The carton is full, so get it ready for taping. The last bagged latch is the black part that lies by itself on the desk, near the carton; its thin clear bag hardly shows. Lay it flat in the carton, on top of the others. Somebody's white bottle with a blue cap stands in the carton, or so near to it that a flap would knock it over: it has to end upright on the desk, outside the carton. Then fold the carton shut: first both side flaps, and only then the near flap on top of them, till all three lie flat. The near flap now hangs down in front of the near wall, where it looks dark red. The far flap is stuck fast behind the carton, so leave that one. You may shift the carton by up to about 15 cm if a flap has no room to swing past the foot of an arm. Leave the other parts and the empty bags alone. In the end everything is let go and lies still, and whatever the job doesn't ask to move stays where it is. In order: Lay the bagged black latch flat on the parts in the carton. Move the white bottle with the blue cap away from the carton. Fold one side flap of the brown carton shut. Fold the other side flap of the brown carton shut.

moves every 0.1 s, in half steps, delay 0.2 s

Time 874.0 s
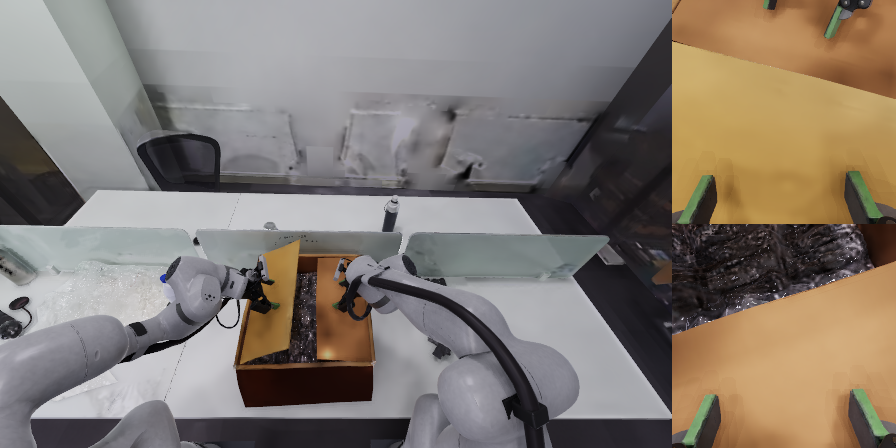C546 R504733390440578515524499597091e570619286 L459720380563575520531498405091e381621267

L518556542502506509500
L515522534504504505500
L514500527
L515490519
L517486512503504495500
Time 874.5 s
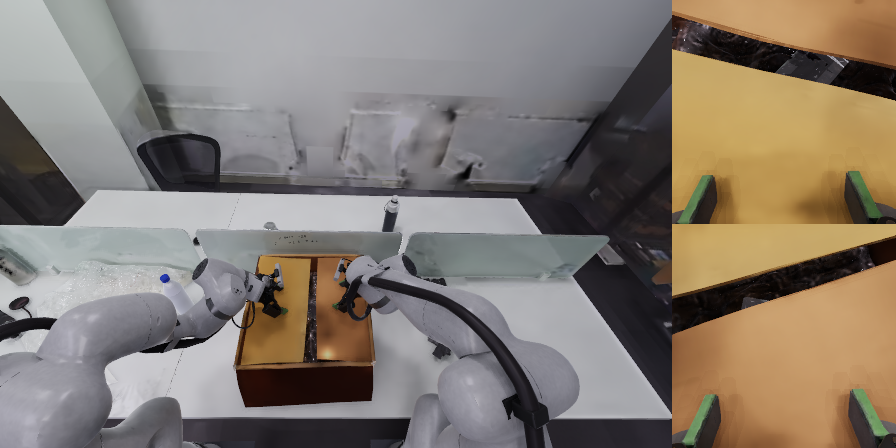C546 R504733390440579515524500597091e570619286 L461734385557580517529499404091e394618281

L518486509502504493500
L519486508502504493500
L517488505501502494500
L514492501
L507496499
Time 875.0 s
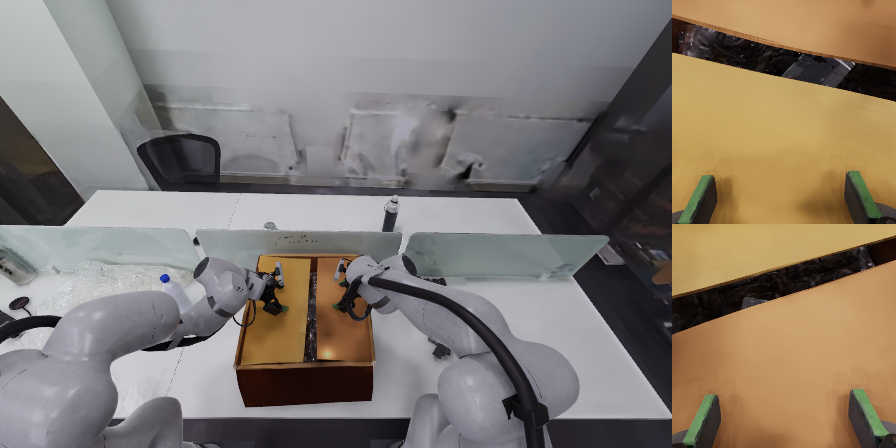C546 R504733390440579515524500597091e570619286 L462732386558579518528501404091e395618281

hold
hold
hold
hold
hold
